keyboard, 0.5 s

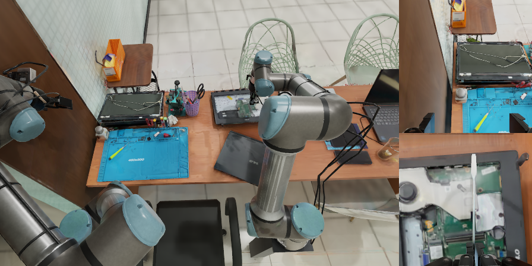R 260 976 806, 1 100 3, 1 3 -100, 6. L -520 650 526, 1 88 47, 100 -2 2, 87. Camera 1070, -2 85 53, 100 2 0

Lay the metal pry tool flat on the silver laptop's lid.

R> d138 f6 w68 k1 x6
